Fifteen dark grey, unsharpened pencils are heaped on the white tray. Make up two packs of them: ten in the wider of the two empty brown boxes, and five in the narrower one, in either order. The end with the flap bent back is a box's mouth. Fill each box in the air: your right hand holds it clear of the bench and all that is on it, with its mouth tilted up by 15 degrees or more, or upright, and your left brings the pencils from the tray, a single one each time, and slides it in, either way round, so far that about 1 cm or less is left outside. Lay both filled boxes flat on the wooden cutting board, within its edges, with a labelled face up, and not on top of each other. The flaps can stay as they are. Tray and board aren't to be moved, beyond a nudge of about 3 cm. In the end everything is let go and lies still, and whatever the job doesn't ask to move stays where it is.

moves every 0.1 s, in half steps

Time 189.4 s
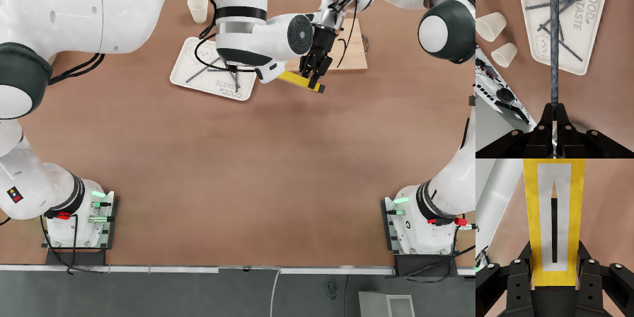C570 R555732397471549418456570557045e616627368 L491688400456574550474543414007e414598328

L498496496
L496498496
L496496494
L496494494
L496494496
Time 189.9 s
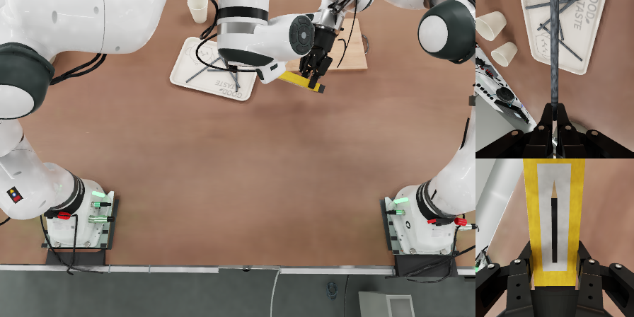C570 R555732397471549418456570557045e616627368 L491688400455574550474543414007e414598328

L498496498
hold
hold
hold
hold
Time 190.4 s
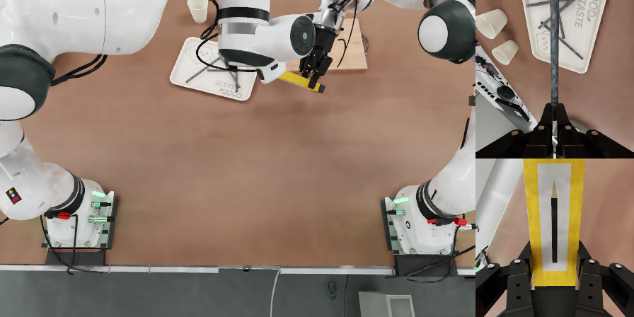C570 R555732397471549418456570557045e616627368 L490688400454573551474543414007e415599328

hold
L500502496
L500502496
L500502496
L500502496
L502504496
L506508496
L516514496
L524518498496498500493
L532522500
L534524500
L536524502
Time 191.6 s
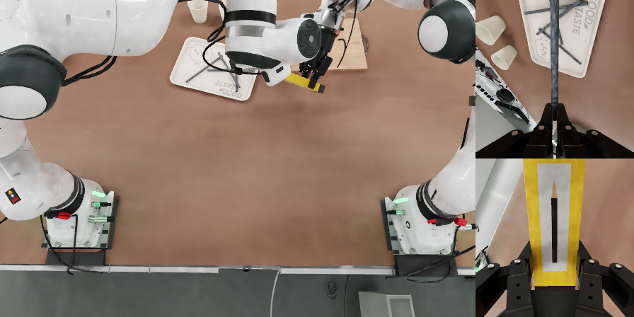C570 R555732397471549418456570557045e616627368 L494691400454574550473542413007e418601329

L538524501
L544524503
L552526505
L566534507
L578542511
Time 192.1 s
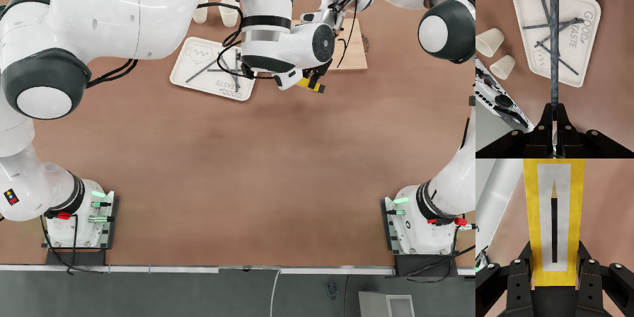C570 R555732397471549418456570557045e616627368 L503696399454575548473540412007e425607332

L586548513
L590550515506498498493
L570538517506498500493
L568532519508498500493
L568530519508498500493
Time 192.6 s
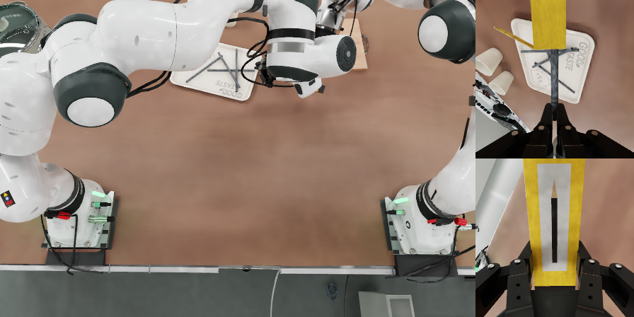C570 R555732397471549418456570557045e616627368 L516705398454576547474539412007e437620334

L564526517508500500493
L558526515508500500493
L544518517508500500515
L532510518508500500515
L518502516506502502515
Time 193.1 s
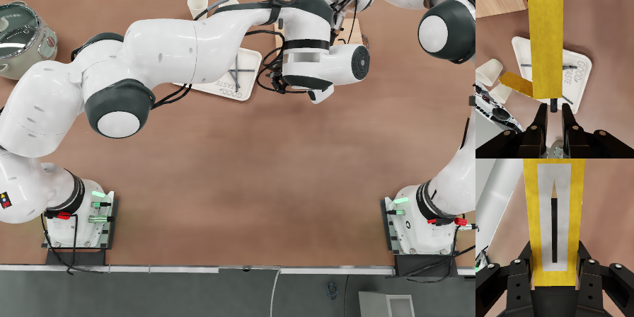C570 R555732397471549418456570557045e616627368 L524711398454576547476540412020e444630334

L510494518508502502500
L498484518508502502500
L488476518508502502500
L470462516506504502500
L454450515506504500500
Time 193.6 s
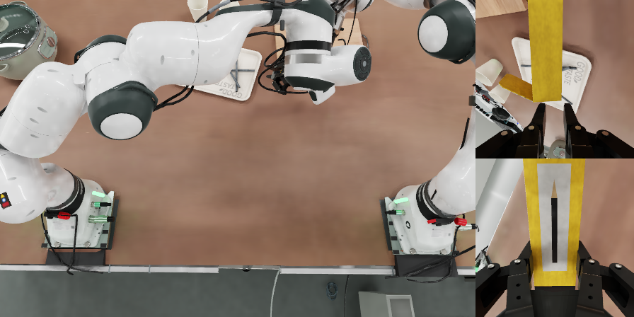C570 R555732397471549418456570557045e616627368 L524711398454575547476540412022e444630334

L432442519502506500500
L414444521498510498500
L408462531488516496500
L404482533480520492500
L411512539472524490500
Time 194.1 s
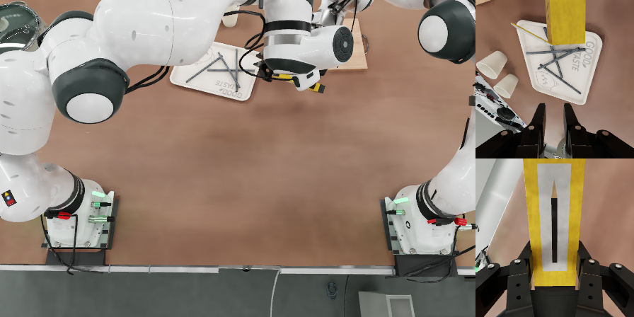C570 R555732397471549418456570557045e616627368 L513704404457578546470536412022e434618336

L419536545468526490500
L438534529474520492500
L448544529472522492500
L458548529470528490500
L468538520474524490500
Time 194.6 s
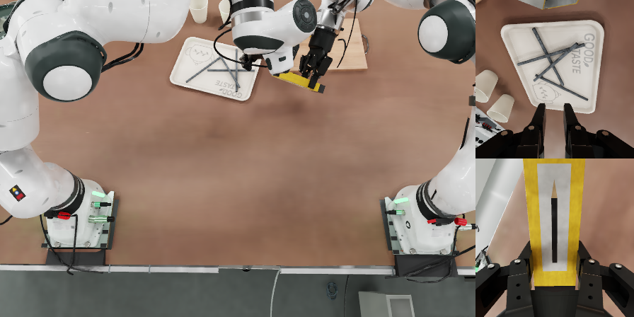C570 R555732397471549418456570557045e616627368 L504712414466586537459521412022e424612342

L462540529474526488500
L460542533470528488500
L468530522476524488500
L466534528474526488500
L468542532472532486500
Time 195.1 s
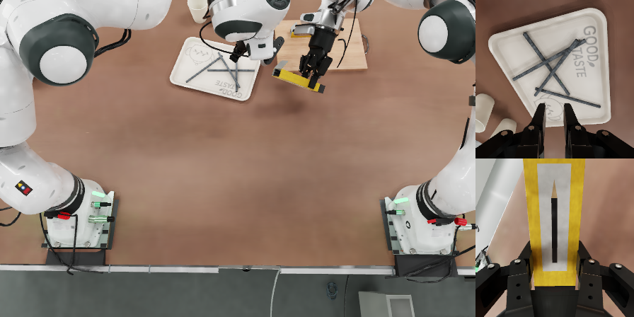C570 R555732397471549418456570557045e616627368 L498721422474593527445509417022e418612349

L476532520478526488500
L474542528476528486500
L476550532474532484500
L477558540472538480500
L473564548470540478500
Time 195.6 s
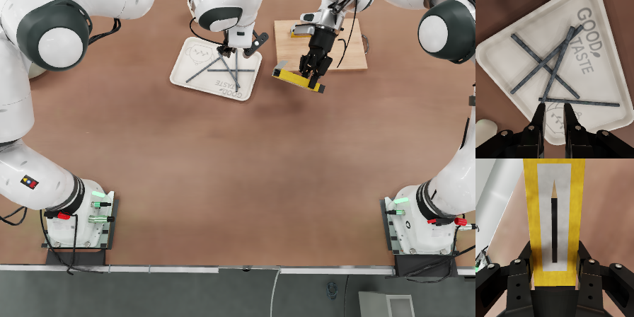C570 R555732397471549418456570557045e616627368 L492729430484597516429500429022e413614356

L473566550470540478500
L475564548472540478500
L487562542476536478500
L497560538480532480500
L506558530484524482500
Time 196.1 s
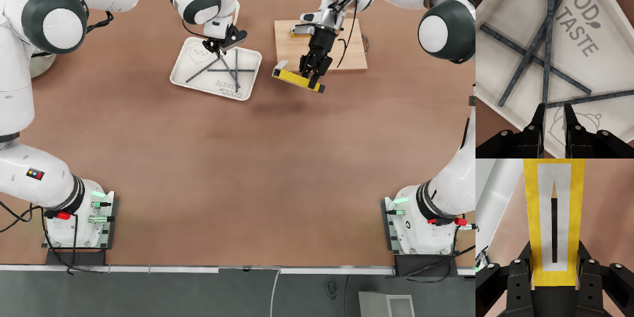C570 R555732397471549418456570557045e616627368 L483742439494600503415496448022e406621367

L512556522488518484500
L518538512492512486500
L518532506494506488500
L518526504496504490500
L516520504498502490500
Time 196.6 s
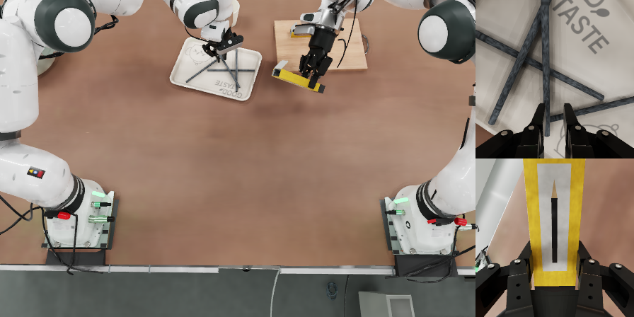C570 R555732397471549418456570557045e616627368 L483751441497600499411496454022e406628372

L516520504500502490500
L514518504500500492500
L510516504500500492500
L510512508502500494500
L508510508502500494500
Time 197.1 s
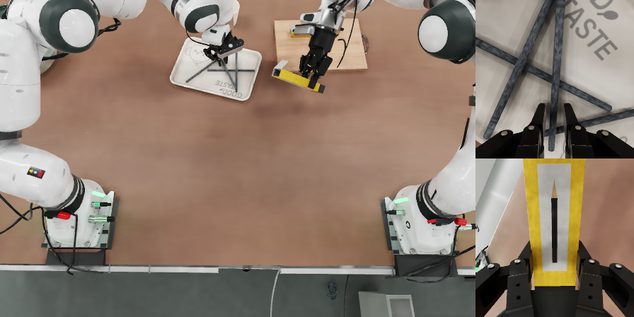C570 R555732397471549418456570557045e616627368 L484756440498600497411497454022e406631373

L508510510502500494500
L506508510502502494500
L506508510504502494500
L506504512504502494500
L506504512504502494500
L506504510504502494500
L506504510504502494500
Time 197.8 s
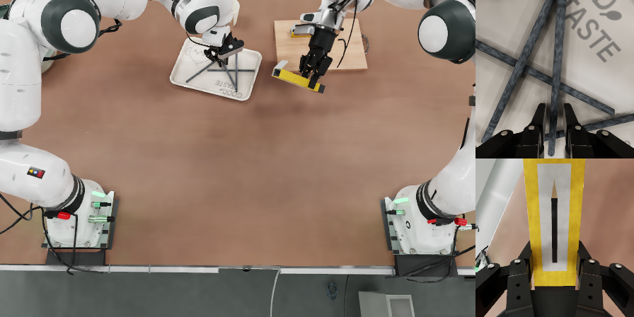C570 R555732397471549418456570557045e616627368 L485757440499600497411497454021e406632373

L506504510504502494500
L502504508
L500504506
L498502502
hold
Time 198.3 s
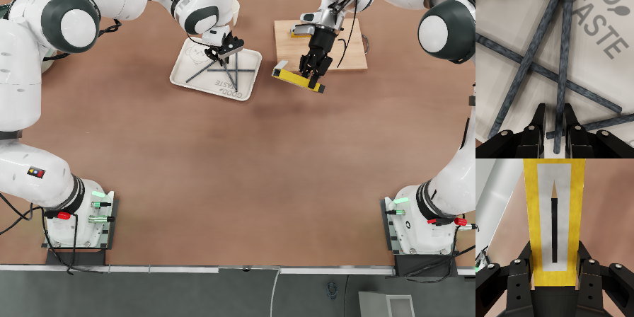C570 R555732397471549418456570557045e616627368 L486757442501600499411500454021e406632374

hold
hold
L498502498
L498502498
L498502498
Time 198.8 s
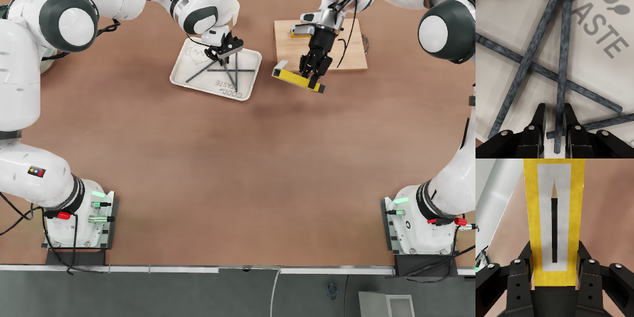C570 R555732397471549418456570557045e616627368 L486757442501600499411501455021e405632374

L498502498
L498502498
L498502498
L498502498500498502478
L498502498500498502478
L498502498500498502480
L500502498498498500493
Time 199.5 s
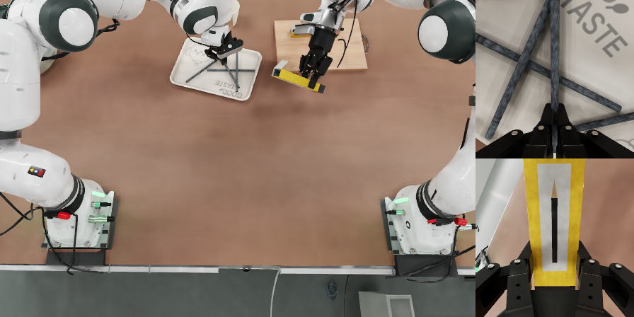C570 R555732397471549418456570557045e616627368 L485757442501600499411500455007e405632374

L500502498498498500493
L500502498498498500493
L500498498
L500492498
L500474494502496502493
L502458490504494504493
L502434482510486508493
L502412472514480512493
L501396460522472518493
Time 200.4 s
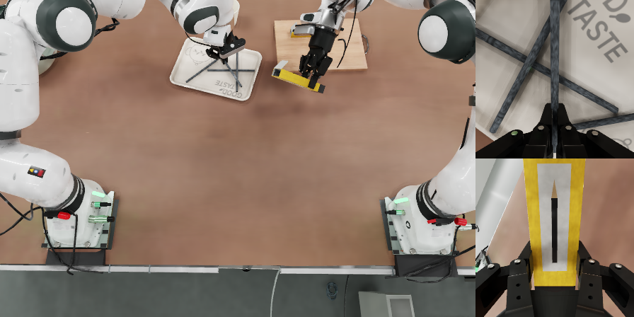C570 R555732397471549418456570557045e616627368 L487753441500600502414501449007e406629372

L501390452528468524493
L495392446534466528493
L489394446536464530493
L487396448538464527493
L485396450540464525493
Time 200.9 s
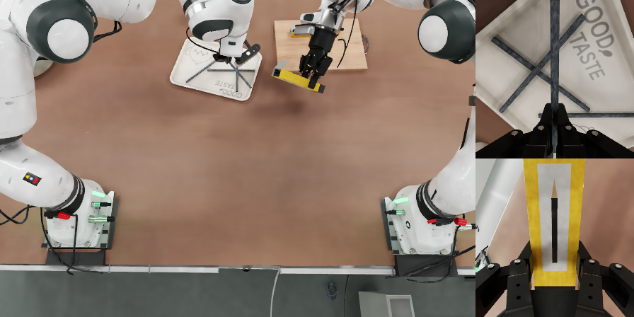C570 R555732397471549418456570557045e616627368 L490740431484597519426501433007e412618360

L483394454540464523493
L485394454542464523493
L487388450542464519493
L491384446542466517493
L493374440540464509493
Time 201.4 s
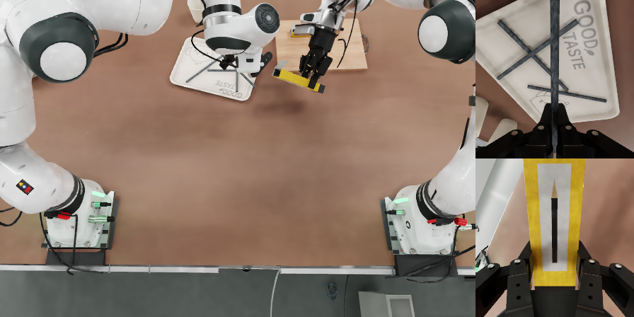C570 R555732397471549418456570557045e616627368 L490728422467587536440510421007e418611348

L495364434540462505493
L495356428540460499493
L495350424540458495493
L499354424538460493493
L503362424536462492493
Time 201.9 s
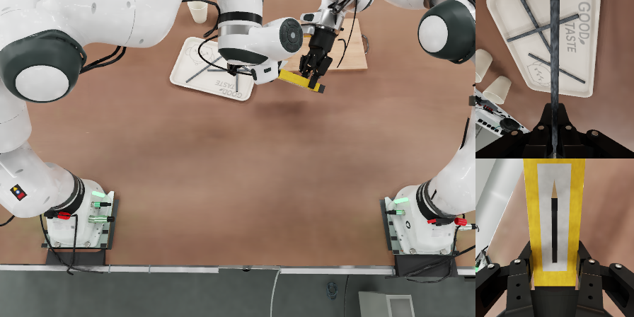C570 R555732397471549418456570557045e616627368 L493708409459579546460530413007e419605337

L509384436530468494493
L517404446524472494493
L520430466516480496493
L520448480510486498493
L516460488506488500493
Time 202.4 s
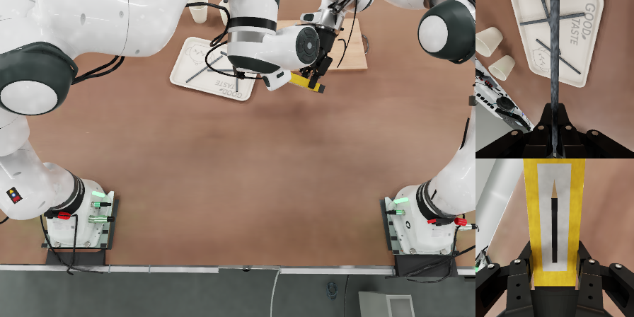C570 R555732397471549418456570557045e616627368 L496698401456575550471541413007e420603332

L510468492504490500493
L508474492504492500493
L506474492504494500493
L504472490504494500493
L504470492504494500493
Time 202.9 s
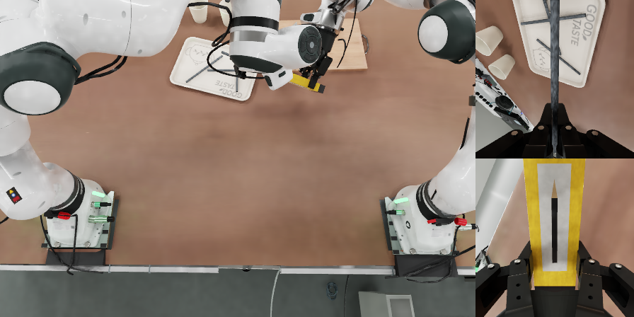C570 R555732397471549418456570557045e616627368 L497698402456575550473542413007e421604332

L504470492504494500493
L504472490
L502482492
L500490492
L496498496
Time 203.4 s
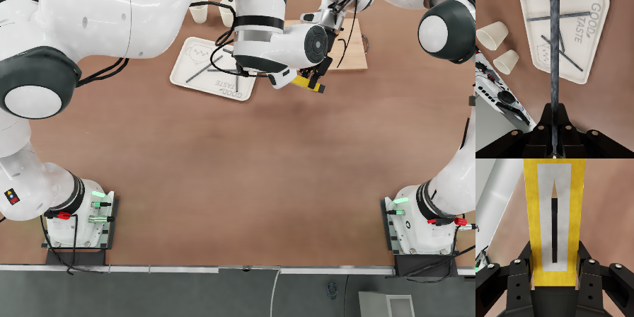C570 R555732397471549418456570557045e616627368 L498694401455573551474544414007e421604331

L494502496
L496504496
L496504494
L498504494
L498502496
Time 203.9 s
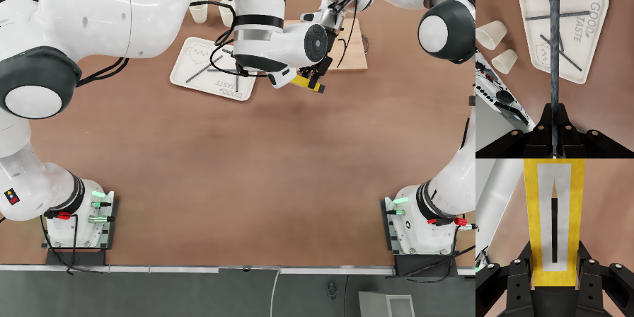C570 R555732397471549418456570557045e616627368 L498694401454574550475543413007e421604331

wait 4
L502502500
L508504500498500502493
L516510502
L526516502
L534520502
L542526501
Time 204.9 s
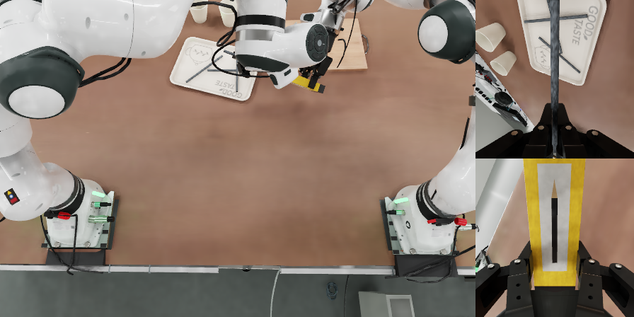C570 R555732397471549418456570557045e616627368 L499695400455574549475543413007e423605331

L542526501
L542526503
L546526505
L550526507
L558532509
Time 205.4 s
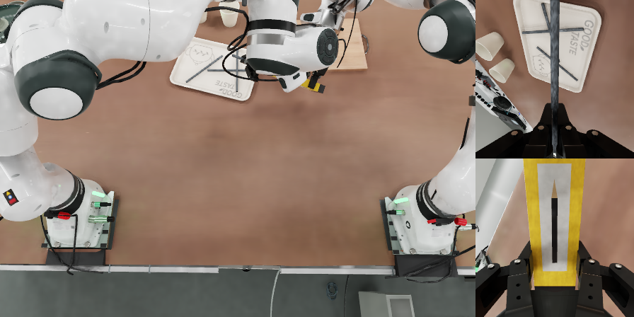C570 R555732397471549418456570557045e616627368 L505699400455575548475541412007e428610333

L566536511
L574542513
L580544515504500504493
L578544515504502504493
L576544517506502504493
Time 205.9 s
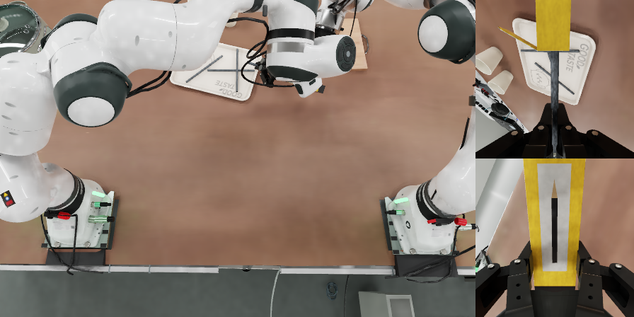C570 R555732397471549418456570557045e616627368 L516706399455576547477541412007e437620335

L564536517506502506493
L552528519506504506493
L540518519506504506515
L528512522506504506515
L518506522508506506515
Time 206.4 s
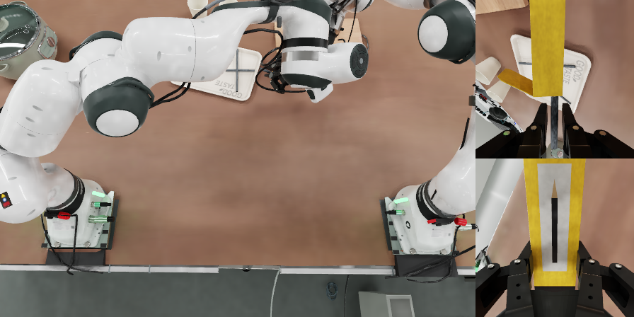C570 R555732397471549418456570557045e616627368 L523711398454576546478540411020e443629335

L512502522508506506500
L500492518508506506500
L492484518508506506500
L474470516508506506500
L454456515508504504500
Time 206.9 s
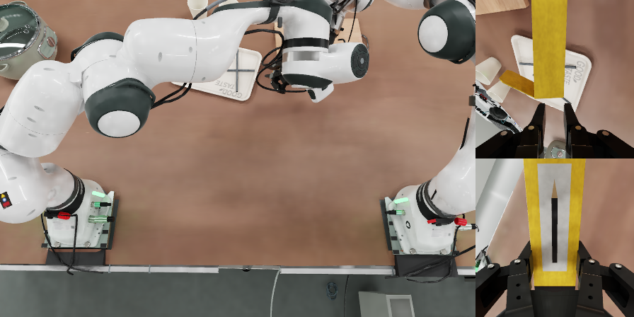C570 R555732397471549418456570557045e616627368 L523711398454576546478540411022e442629335

L428450515506502500500
L408448515506498496500
L394468517504490486500
L388490514500484478500
L412504505498488482500
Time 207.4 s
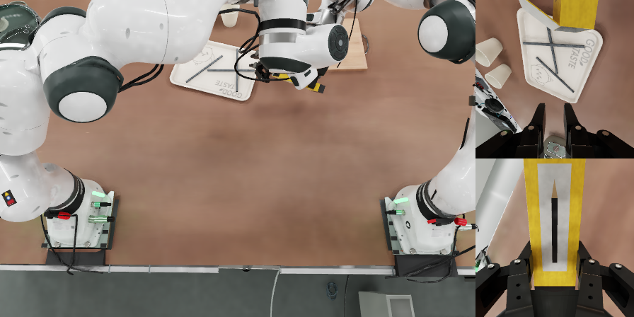C570 R555732397471549418456570557045e616627368 L509703402455577545485543411022e432615335

L418524507498484478500
L424540507498480474500
L440544505498482476500
L434548511496480474500
L432550515496476470500
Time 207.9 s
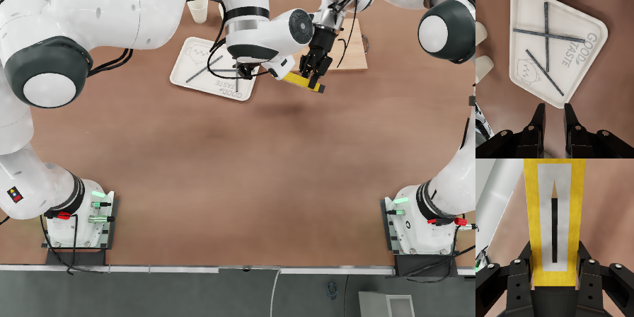C570 R555732397471549418456570557045e616627368 L497710406462584537503541409022e421606337

L440542513496478474500
L432542515494476474500
L430544517494474472500
L438538515494478474500
L434542517494476474500
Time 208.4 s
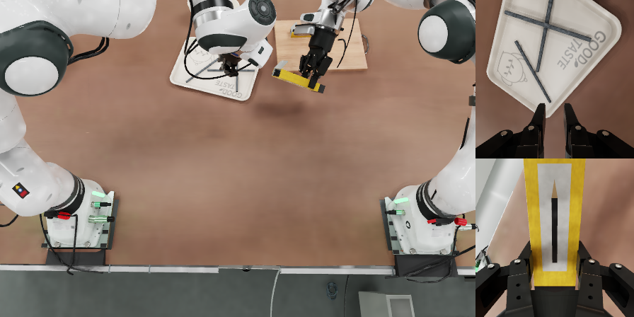C570 R555732397471549418456570557045e616627368 L486719411471592527524535409022e413602339

L432544517492476474500
L438540513492478476500
L434544515492476476500
L432546517490476476500
L438542515490478478500
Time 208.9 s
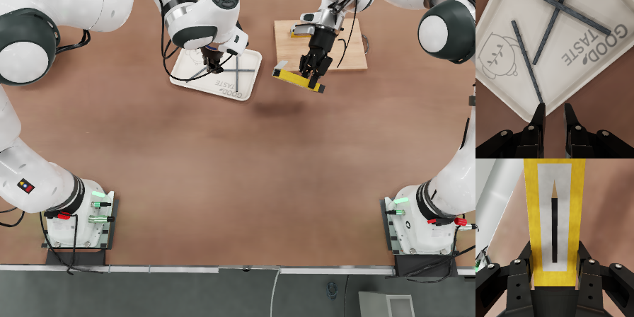C570 R555732397471549418456570557045e616627368 L474728415481597516544523413022e407600341

L434544517488478478500
L434546519488478478500
L438544519488482478500
L440550519488484480500
L442558519488484480500
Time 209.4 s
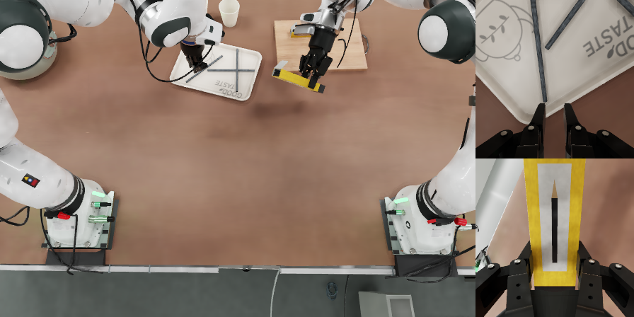C570 R555732397471549418456570557045e616627368 L461736420492599506561510421022e401600345

L460550515490490484500
L472560512492492486500
L482566510494496488500
L492556506494498490500
L498556504496502494500
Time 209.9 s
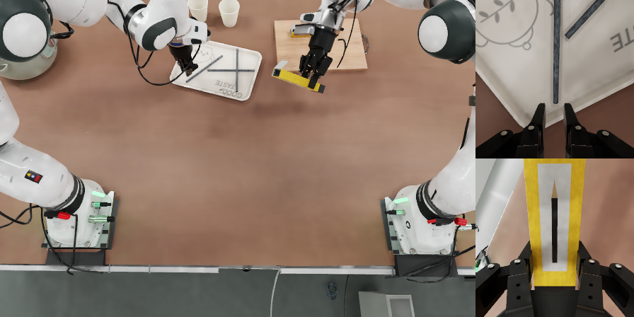C570 R555732397471549418456570557045e616627368 L454745422498600501568502426022e399603350

L504552504498504494500
L508546504498504496500
L508542504500506496500
L508538506500506496500
L508534508500506498500
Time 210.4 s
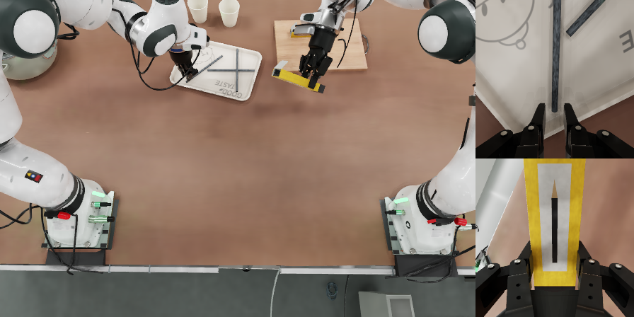C570 R555732397471549418456570557045e616627368 L453752421499600499568500427022e400605354

L506530508500506498500
L508530510502506498500
L508530512502506498500
L508526510502506498500
L508524510502506500500
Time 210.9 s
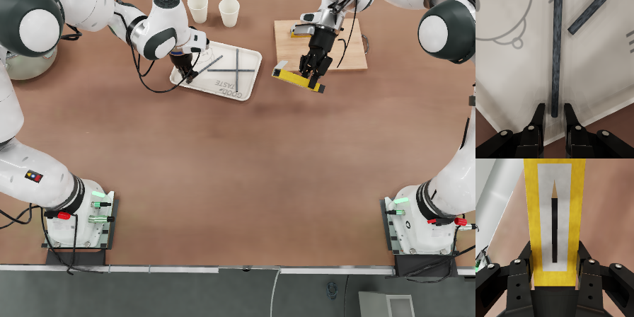C570 R555732397471549418456570557045e616627368 L453755421500600499569499427022e401607356

L510518510502506500500
L510516510502506500500
L510514510502506500500
L510514510502506500500
L508512510502508500500
L508512510502508500500
L508512508502508500500
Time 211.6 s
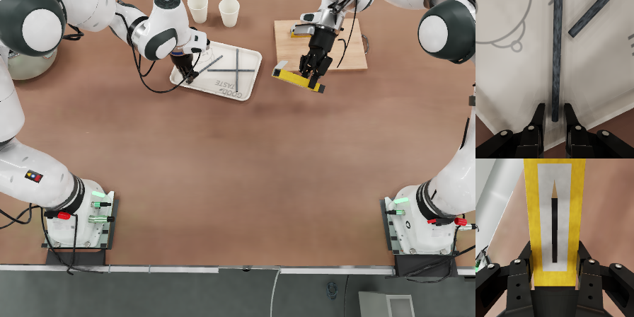C570 R555732397471549418456570557045e616627368 L454756422500600499568499427022e401608357

L506510506502506500500
L504506504
L502502502
hold
hold
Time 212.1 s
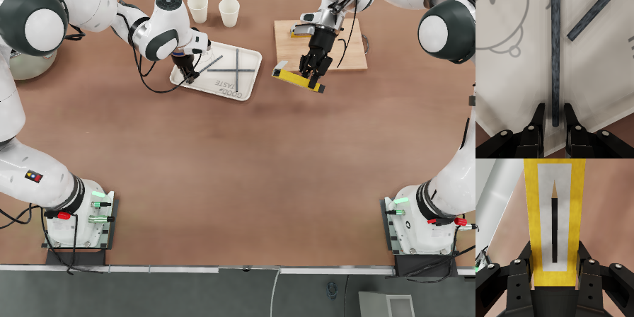C570 R555732397471549418456570557045e616627368 L454757422500600500567500425022e401609357

hold
L502502500500500500478
L502500500500500500478
L502500500500500500480
L500502496500500500494
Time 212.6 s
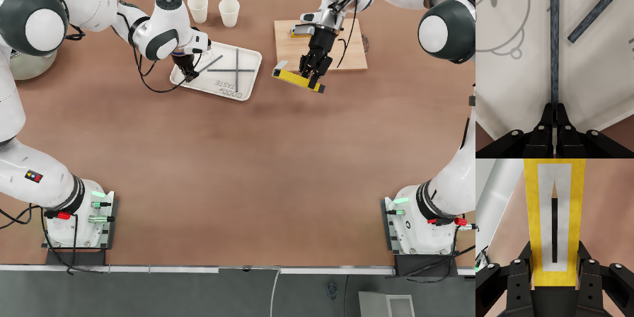C570 R555732397471549418456570557045e616627368 L454757423500600500566500425007e401608357

L500502496500500500493
L500502496500500500493
L500496496
L500490496
L504468496502500502493
L506446494504502504493
L514418486508508510493
L516392478514512518493
L518378468520516528493
L519374462526518534493
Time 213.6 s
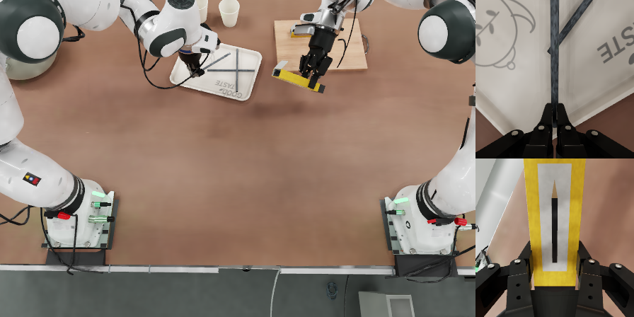C570 R555732397471549418456570557045e616627368 L461747422493599508557511419007e403605351

L519378460528520536493
L517384460529520538493
L512392464527522538493
L510396470527522540493
L512396474525522538493
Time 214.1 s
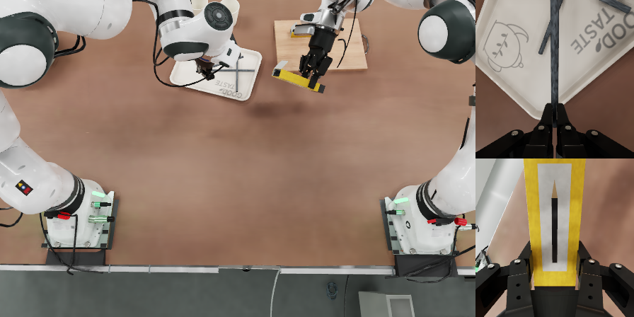C570 R555732397471549418456570557045e616627368 L469730414474593528535536413007e407599338

L516394474523524538493
L524384470517526538493
L530376466513530538493
L537364459507534538493
L539358457500536536493
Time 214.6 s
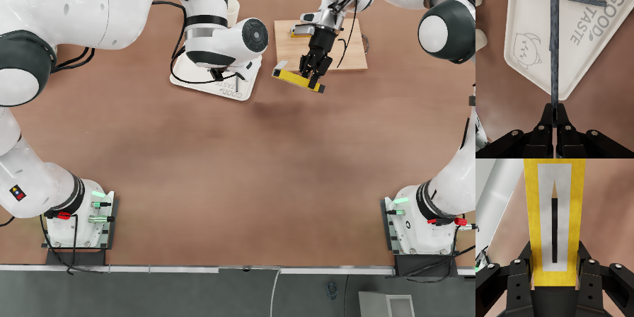C570 R555732397471549418456570557045e616627368 L478713407462582542506547412007e411598331

L543356457496536536493
L545360459496536536493
L546382465496530532493
L546402471496522528493
L532436482498514520493
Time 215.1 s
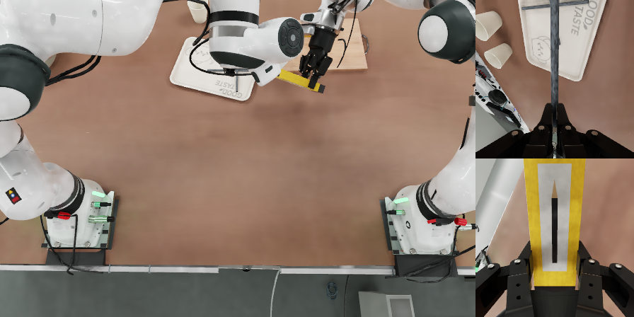C570 R555732397471549418456570557045e616627368 L489692400458576549479545413007e413597327

L522464494498506514493
L512482500498502510493
L502488504498500508493
L496486502498498508493
L492482500500498506493
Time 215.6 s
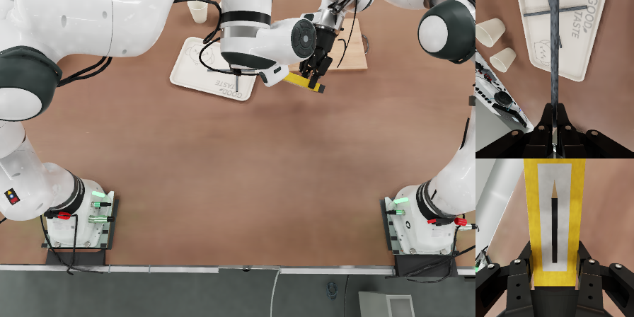C570 R555732397471549418456570557045e616627368 L494692400457575550475543413007e416599328

L488478498500498506493
L488476496
L486476496500498506493
L490480496
L492486496
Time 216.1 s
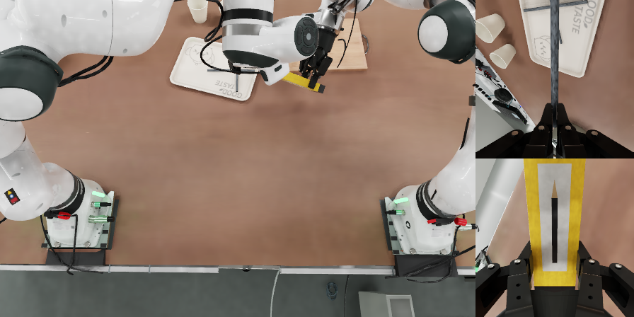C570 R555732397471549418456570557045e616627368 L493690400455574549475543413007e417600328

L494492498
L496496498
L496498498
L496498500
L496498500
L496498500
L496498500
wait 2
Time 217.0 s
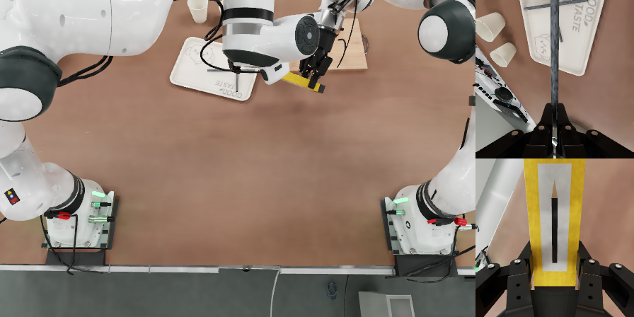C570 R555732397471549418456570557045e616627368 L493689400454574549475543413007e416600328

L496502498
L496502498
L496502498
hold
hold
hold
